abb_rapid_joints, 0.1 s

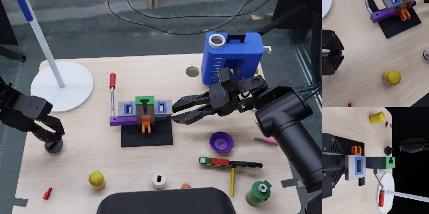R joints -36 -32 33 -69 -18 4 75, 521 -73 72, 0 88 -47, 100 0 0, 26. L joints -84 69 -91 -98 10 -3 -69, 451 266 109, 7 -34 -94, -87 43 -22, 12. Camera 19 0 906, 54 -3 -84, -5 -100 0
T_ROB_R: MoveAbsJ [-35.9,-32.3,33.3,-69.4,-17.7,4.2,75.3], vmax, fine, tool0;
T_ROB_R: g_MoveTo 26.0;
T_ROB_L: MoveAbsJ [-84.4,69.5,-91.5,-97.6,10.3,-2.9,-68.7], vmax, fine, tool0;
T_ROB_L: g_MoveTo 11.5;

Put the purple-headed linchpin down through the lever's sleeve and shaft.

T_ROB_R: g_MoveTo 27.7;
T_ROB_L: MoveAbsJ [-82.9,68.1,-89.6,-93.1,17.9,-1.3,-64.1], vmax, fine, tool0;
T_ROB_L: g_MoveTo 0.0;
